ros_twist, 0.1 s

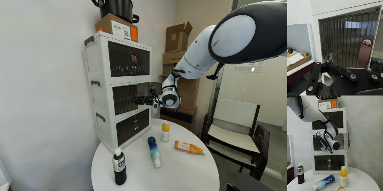R 769 69 408, 67 74 1, 74 -67 -1, 89. Camera 164 339 612, 82 -51 -25, -53 -85 -1

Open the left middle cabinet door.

twist: {linear: {x: -0.201, y: 0.038, z: -0.003}, angular: {x: 0.00, y: 0.00, z: 0.00}}
gripper: {position: 0.089}
